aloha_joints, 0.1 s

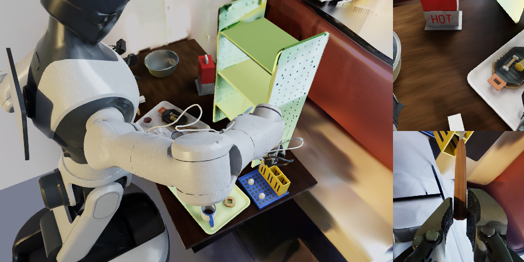R joints -114 37 106 -108 -78 -42 3, 461 -347 254, 39 3 -92, 74 59 33, 13. L joints 140 -88 -127 -130 68 -42 0, 255 349 217, 92 -27 -27, -29 -96 -3, 121. Camera -40 -735 1077, 31 57 -76, 88 -47 0
[2.448, -1.534, -2.218, -2.275, 1.189, -0.740, 0.009, 1.00, -1.984, 0.640, 1.841, -1.894, -1.356, -0.725, 0.047, 0.10]

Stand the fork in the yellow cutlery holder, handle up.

[2.448, -1.534, -2.218, -2.275, 1.189, -0.740, 0.009, 1.00, -2.038, 0.799, 1.869, -1.849, -1.393, -0.721, 0.027, 0.00]
